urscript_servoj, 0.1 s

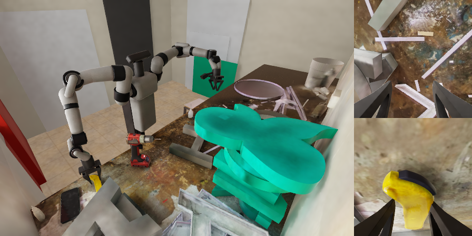R joints -77 106 -116 -94 -88 -14 6, 124 -531 26, 32 -13 -94, 37 93 0, 39. L joints -68 91 -48 -109 10 -32 -78, 392 306 297, 17 -19 -97, -75 61 -25, 49. Camera 793 -752 804, -47 68 -56, 83 56 0
servoj([-1.3386, 1.8565, -2.0278, -1.6349, -1.5413, -0.2466, 0.1080]) # right
rq_move(144) # right
servoj([-1.1948, 1.5914, -0.8329, -1.8979, 0.1698, -0.5509, -1.3629]) # left
rq_move(115) # left

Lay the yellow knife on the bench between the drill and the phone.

servoj([-1.3293, 1.8478, -2.0357, -1.6277, -1.5323, -0.2327, 0.1183]) # right
rq_move(255) # right
rq_move(112) # left
